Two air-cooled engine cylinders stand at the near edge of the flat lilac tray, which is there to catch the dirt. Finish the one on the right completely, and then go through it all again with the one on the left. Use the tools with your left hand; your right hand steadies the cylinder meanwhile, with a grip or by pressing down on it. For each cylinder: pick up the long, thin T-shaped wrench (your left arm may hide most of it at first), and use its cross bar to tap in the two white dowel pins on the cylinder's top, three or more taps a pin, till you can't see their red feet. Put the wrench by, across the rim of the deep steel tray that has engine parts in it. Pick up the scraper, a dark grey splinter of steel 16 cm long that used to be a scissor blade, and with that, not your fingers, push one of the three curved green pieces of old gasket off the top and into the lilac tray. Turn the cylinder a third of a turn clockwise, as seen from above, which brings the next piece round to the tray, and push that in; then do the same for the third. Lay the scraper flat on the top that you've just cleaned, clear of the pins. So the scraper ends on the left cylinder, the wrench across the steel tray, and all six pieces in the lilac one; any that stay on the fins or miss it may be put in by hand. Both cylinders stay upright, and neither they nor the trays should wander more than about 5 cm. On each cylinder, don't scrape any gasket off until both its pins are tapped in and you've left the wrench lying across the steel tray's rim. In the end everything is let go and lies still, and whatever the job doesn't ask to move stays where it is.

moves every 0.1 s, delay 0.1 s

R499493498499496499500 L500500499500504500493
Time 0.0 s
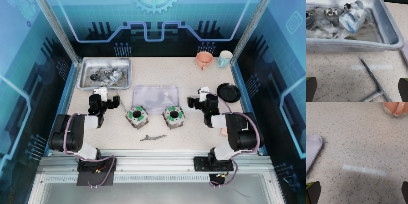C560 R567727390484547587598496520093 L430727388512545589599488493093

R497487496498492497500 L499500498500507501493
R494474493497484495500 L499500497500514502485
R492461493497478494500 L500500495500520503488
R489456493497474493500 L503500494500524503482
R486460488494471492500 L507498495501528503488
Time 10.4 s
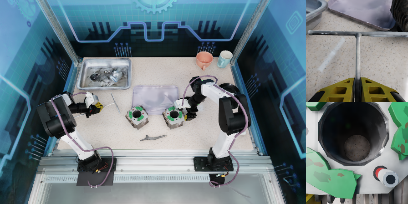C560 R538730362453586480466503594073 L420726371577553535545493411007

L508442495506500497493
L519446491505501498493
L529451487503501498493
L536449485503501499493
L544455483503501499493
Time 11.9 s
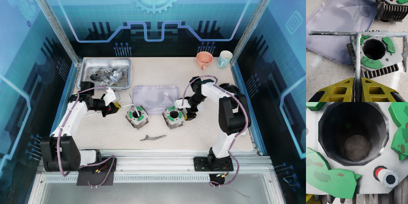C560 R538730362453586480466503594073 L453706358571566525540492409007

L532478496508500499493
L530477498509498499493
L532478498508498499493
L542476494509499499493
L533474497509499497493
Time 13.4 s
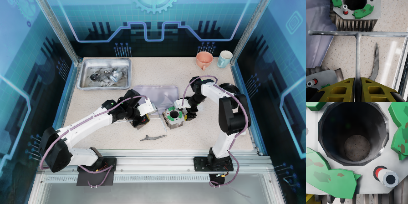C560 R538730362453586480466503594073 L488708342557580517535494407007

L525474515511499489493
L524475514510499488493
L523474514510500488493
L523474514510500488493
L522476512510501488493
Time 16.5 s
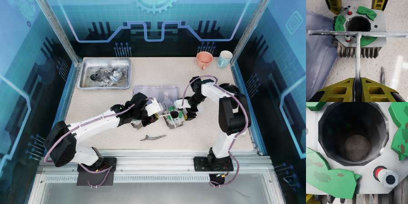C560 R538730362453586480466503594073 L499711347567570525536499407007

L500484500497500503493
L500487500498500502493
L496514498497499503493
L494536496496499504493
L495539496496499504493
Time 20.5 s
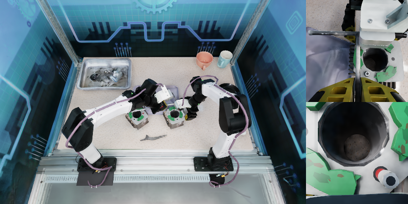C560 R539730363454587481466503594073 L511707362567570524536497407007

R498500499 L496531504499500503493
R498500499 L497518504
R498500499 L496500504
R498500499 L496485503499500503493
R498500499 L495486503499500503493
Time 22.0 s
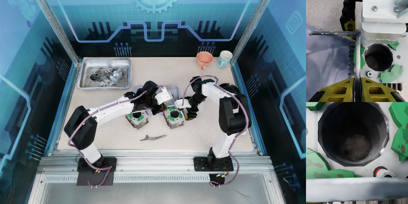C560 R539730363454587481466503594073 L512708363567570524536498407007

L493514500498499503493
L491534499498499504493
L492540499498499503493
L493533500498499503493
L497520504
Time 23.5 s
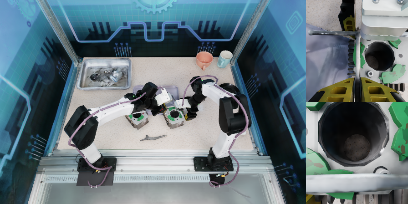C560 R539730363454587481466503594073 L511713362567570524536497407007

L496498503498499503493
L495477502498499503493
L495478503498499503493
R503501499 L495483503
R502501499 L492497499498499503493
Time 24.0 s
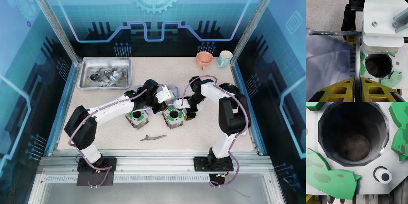C560 R538730363454587481465502594073 L513708363567570524536498407007

R502501499 L490503497497499504493
R502501499 L492501499498499503493
R502501499 L493499500
R502501499 L495498501
R502501499 L497496501
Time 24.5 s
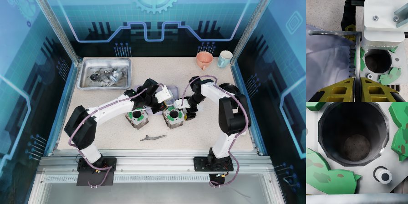C560 R538730363454587481465502594073 L511709362565573522536496407007

L499495501
L500495501
L500495501
L500497501
L500498501
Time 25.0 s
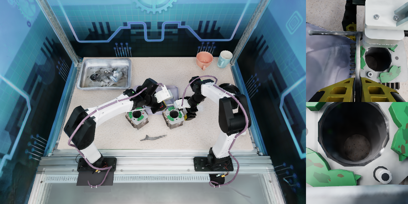C560 R538730363454587481465502594073 L510707362565573523536496407007

hold
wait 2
L488498497
L477495493
L464494489
L456499485499499501493
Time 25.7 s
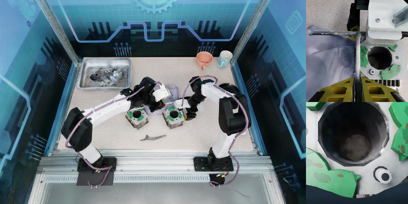C560 R538730363453586481466502594073 L507704363566571525538498407007

L455502484
L459503495498495500493
L462509506498491501493
L466516512497489501493
L466520517496487501493
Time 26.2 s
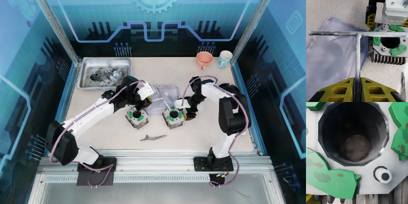C560 R538730362453586481466502594073 L488698365564569535547501412007

L466517522498485501493
L470512524499485500493
L470510527501483499493
L469509529502482498493
L470509529502482498493
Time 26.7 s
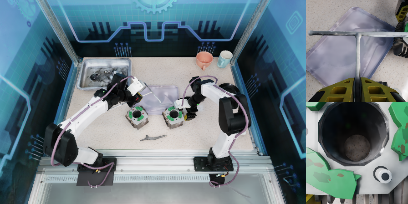C560 R538730362453586481466502594073 L475700373556569546563502422007

L469508531502481498493
L469507533503481498493
L470508532502481498493
L469510533502480498493
L469512534502480498493
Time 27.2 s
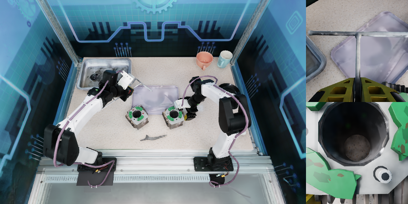C560 R538730362453586481466502594073 L463698384545565561578504437007

L470513535501481498493
L468515537501480498493
L467514538501479498493
L469509538502480498493
L469505541504480498493
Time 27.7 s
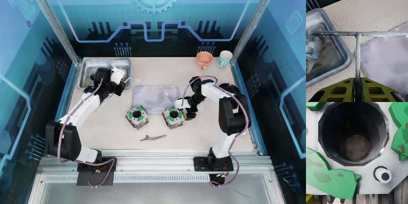C560 R538730362453586481466502594073 L450701393531565570590504456007

L468501543505479498493
L469501542506480498493
L467502542506479498494
L465502542505479497493
L466502541505479497493
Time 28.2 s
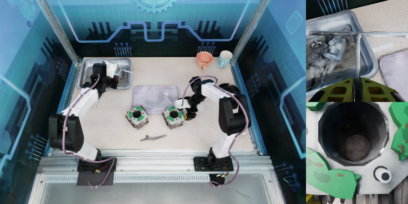C560 R538730362453586481466502594073 L439700405516562577597504476007

L465502541506479498493
L464503541506478498493
L465504539505479498493
L463507540505478498493
L462510540506478498493
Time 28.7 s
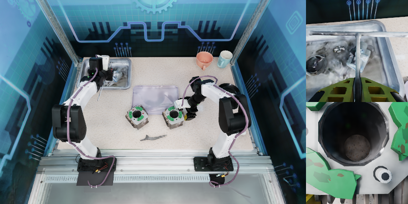C560 R538730362453586481466502594073 L428699417500559581600504498007

L462512540506478498493
L462519538505480498493
L463523537505481498493
L463527537506481498493
L473522528505485499494
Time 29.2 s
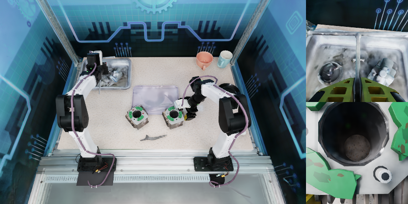C560 R538730362453586481466502594073 L415704428484556581598502518007

L474524527505486499494
L473524529506486499493
L468528534507484499493
L473526527505487499493
L472529524504486499493
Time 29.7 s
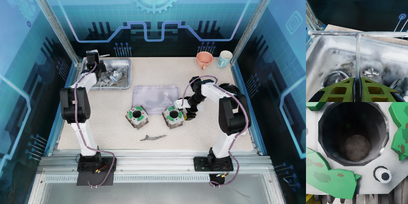C560 R538730362453586481466502594073 L407712437475555580595501530007

L472528526505486499494
L470529531506485500493
L474529524505487500494
L477531517504488500493
L480530514504489500494
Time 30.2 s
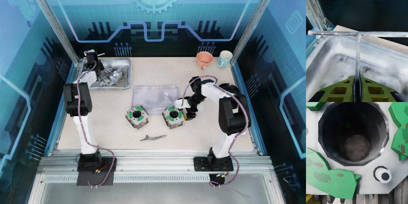C560 R538730362453586481466502594073 L400719444467554578592500539007

L482527516505490500494
L484527515504490500494
L486524510503491500494
L489523507503493500493
L491522505503494500494
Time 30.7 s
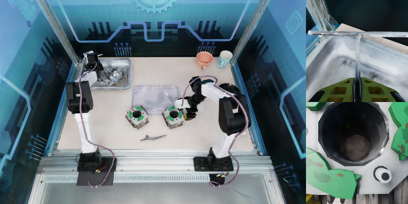C560 R538730362453586481466502594073 L397724448463553577590500544007

L492524505503494500493
L492527504502494500494
L493529503502494500493
L493530502502494500493
L493527502502495500493
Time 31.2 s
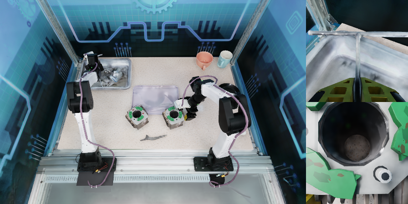C560 R538730362453586481466502594073 L396725449462551577590499544007

L493526501501495500493
L494526499500495500493
L494527499500495499494
L494527499500495499494
L494527499500495500494
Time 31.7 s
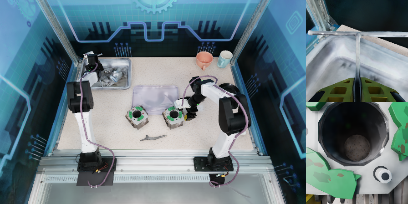C560 R538730362453586481466502594073 L396726450462550578589498545007

L495525498499495500493
L496517497499497500494
L498511496
L499510496
L499510496
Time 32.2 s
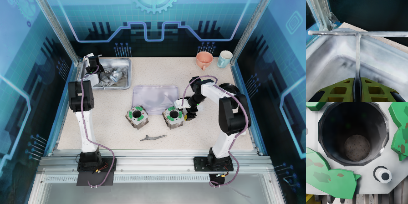C560 R538730362453586481466502594073 L395729450459548578588497548007

L500509496497499500493
L500509496497500500493
L500509496497500500493
L500509496497500500493
L500508496496500500493
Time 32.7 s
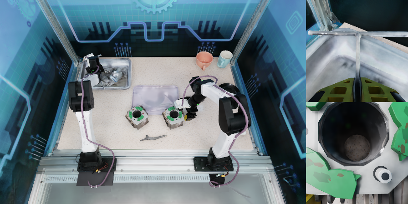C560 R538730362453586481466502594073 L395730450459548578588497548007

L500508496496500500493
L500508496496500500493
L500508496496500500493
L500507497497500500493
L500508497497500500493
L500507497497500500493
L500507497497500500493
L500507497497500500493
L500506497
L500506497
L500504498497500500514
L500503498497500500505
L500501500499500500533
L501490505504501500526
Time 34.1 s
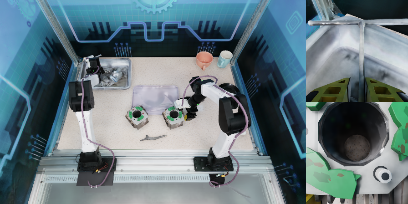C560 R538730362453586481466502594073 L394733448457552574587500550025

L504490506504502499516
L509490508504503498500
L509490508504504498500
L508490508504503499500
L507484507504503499507
L506477505504503499507
L507462501504502499512
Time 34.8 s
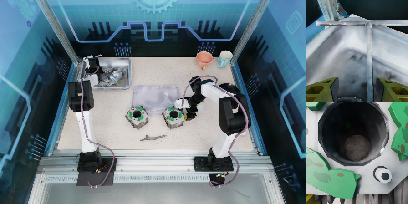C560 R538730362453586481466502594073 L392733447456552573586501551045

L509448498504502499508
L514429490504503499505
L514428494507503499500
L512429500511503500500
L514422495512503500500
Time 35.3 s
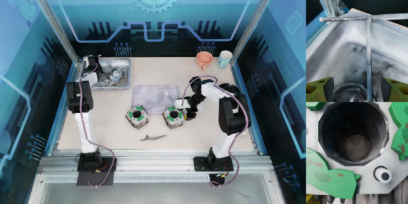C560 R538730362453586481466502594073 L395726443458557571587503549055

L520435484510507500500
L529438474508511500500
L534439472510514500500
L527442486511512501500
L527449486511513501500
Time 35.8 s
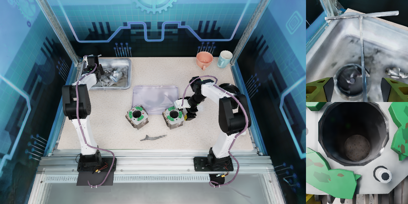C560 R538730362453586481466502594073 L402719432465560572591503542055

L529454484511515502500
L534457475510517502500
L529450488514515502500
L529445491516515501500
L530446489516516501500
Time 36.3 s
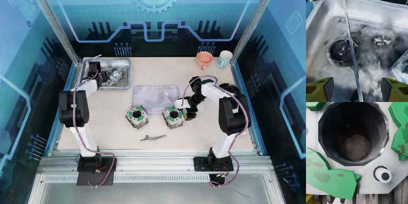C560 R538730362453586481466502594073 L410720420476565572596505528055

L534450481514518501500
L530450489515515501500
L530450489515516500495
L531454486514516500495
L535457478513518500500
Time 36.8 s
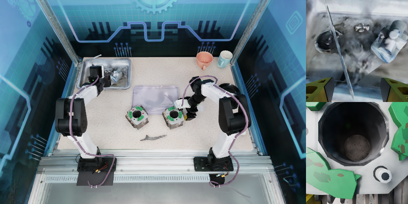C560 R538730362453586481466502594073 L419718410488566574599504512051

L530456487514515500500
L530457485514516500500
L531460482512516500500
L535464474511518500500
L530463482511515500500
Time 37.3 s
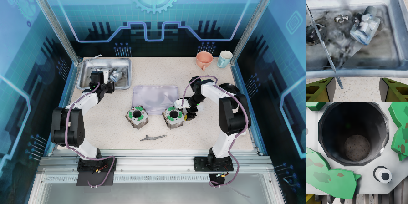C560 R538730362453586481466502594073 L429715399501566575600504495051

L529465481510516500500
L530469478509516499500
L535471470508518499500
L529470477509515499500
L529470477509516499500
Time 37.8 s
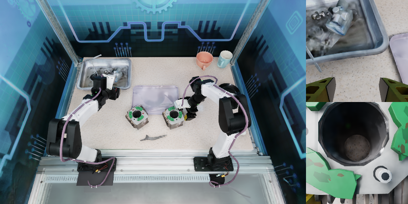C560 R538730362453586481466502594073 L439713389514566573598503478051

L530472475508516499500
L535475469507518499500
L529474476508515499500
L528475476507515498494
L528476474507515498494
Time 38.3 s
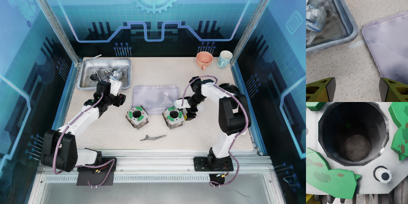C560 R538730362453586481466502594073 L447712379525568569593503463048

L534477467506518498500
L527477475507515498500
L527477475507515497500
L528479473506515497500
L534479466506517497500
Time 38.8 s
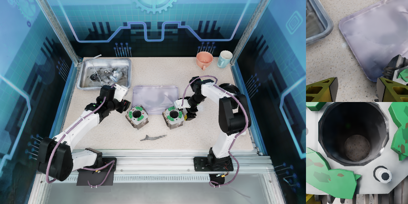C560 R538730362453586481466502594073 L457712368535570562585503448045

L527478474507514497500
L526479474507514496500
L527480473506514496500
L532481467505517496500
L526479475506514496500
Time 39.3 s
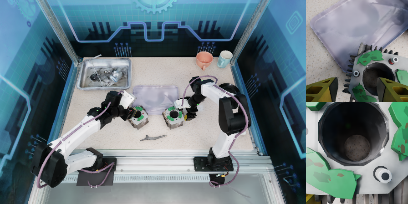C560 R538730362453586481466502594073 L466711358544572554576502435045

L524479475505513495500
L527479472505514495500
L533478466505516494500
L526477475506512494500
L525476477505511493494
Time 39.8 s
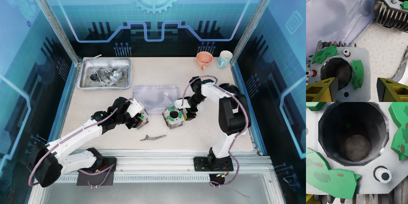C560 R538730362453586481466502594073 L476712345553575541560501420045

L527476476505511493494
L532475471504513492500
L526474480505510492500
L526480484505508492500
L529487484504508491500
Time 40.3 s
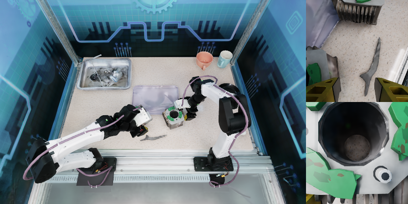C560 R538730362453586481466502594073 L483713334557577530547500412040

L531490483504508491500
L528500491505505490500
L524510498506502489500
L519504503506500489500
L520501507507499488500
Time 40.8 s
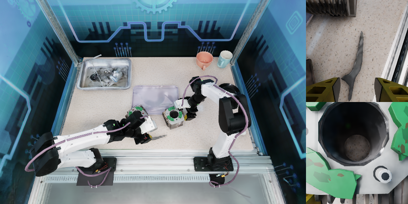C560 R538730362453586481466502594073 L488724326556580521538497408040

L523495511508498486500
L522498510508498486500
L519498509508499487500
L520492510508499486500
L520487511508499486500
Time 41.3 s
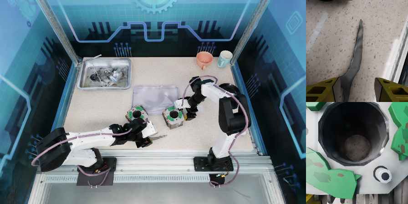C560 R538730362453586481466502594073 L489732325556580521538497408040

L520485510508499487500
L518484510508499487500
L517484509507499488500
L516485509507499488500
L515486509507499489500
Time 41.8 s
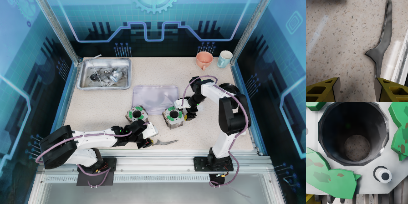C560 R538730362453586481466502594073 L490736326558578522538498408040

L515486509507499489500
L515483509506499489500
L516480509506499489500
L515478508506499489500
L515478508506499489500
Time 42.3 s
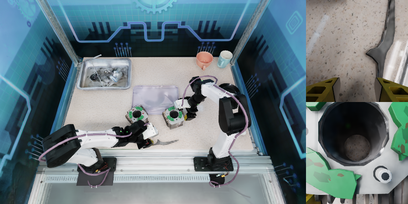C560 R538730362453586481466502594073 L490738326558578522538498408040

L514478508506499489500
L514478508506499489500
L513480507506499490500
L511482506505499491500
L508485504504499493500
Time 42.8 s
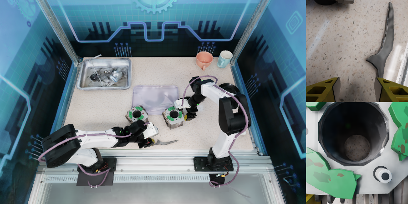C560 R538730362453586481466502594073 L492736327562575525539498408040

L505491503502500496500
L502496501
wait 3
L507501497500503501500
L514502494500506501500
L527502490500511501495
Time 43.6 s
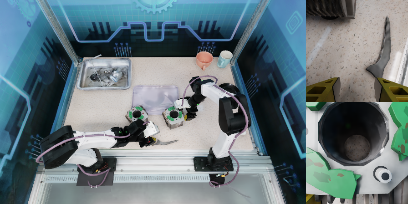C560 R538730362453586481466502594073 L494733328565571526538499408040

L539501488500515500495
L546498488501518498500
L547497486501519497500
L535498488501515497500
L525506490500512498500
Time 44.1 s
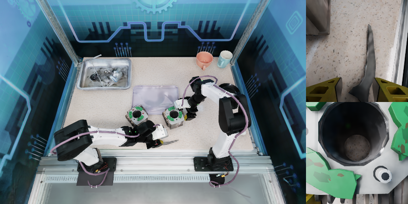C560 R538730362453586481466502594073 L507735324567572516524500403036

L517512492500509498500
L514513494500508499500
L513513494500507498500
L511511495500506498500
L508512495500505499500
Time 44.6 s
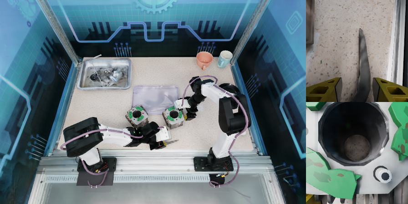C560 R538730362453586481466502594073 L510739324569571514520500402036

L505511494499505500500
L503512494499505500500
L502514494499505500500
L501517493499505501500
L499518493499504502500
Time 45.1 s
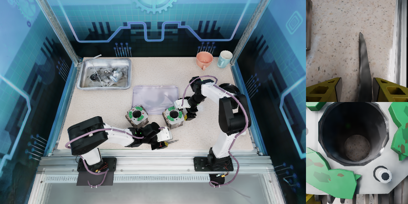C560 R538730362453586481466502594073 L512741324570570514519500402036

L499516493499504502500
L499513493499504501500
L499512494498504501500
L499511494498504502500
L499511494498504502500
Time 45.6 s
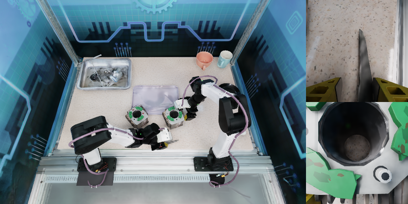C560 R538730362453586481466502594073 L512743324571569514519500402036

L499510494498504502500
L499510493498504502500
L499508494499503502500
L499505496499503501500
L498505497
